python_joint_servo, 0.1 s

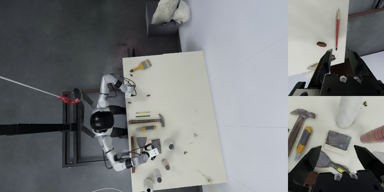R joints -68 -79 35 10 76 71 11, 344 -251 118, 53 18 -83, 31 -95 0, 81. L joints -106 96 -113 -28 5 30 -79, 187 299 60, -14 37 -92, -96 17 22, 39. Camera 283 -45 1360, 3 18 -98, 99 -11 1
right.servo_j([-1.180, -1.381, 0.610, 0.171, 1.334, 1.236, 0.188])
right.gripper.move(0.081)
left.servo_j([-1.845, 1.679, -1.981, -0.494, 0.085, 0.521, -1.370])
left.gripper.move(0.039)

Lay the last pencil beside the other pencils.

right.gripper.move(0.082)
left.servo_j([-1.792, 1.612, -1.985, -0.545, 0.067, 0.643, -1.315])
left.gripper.move(0.038)
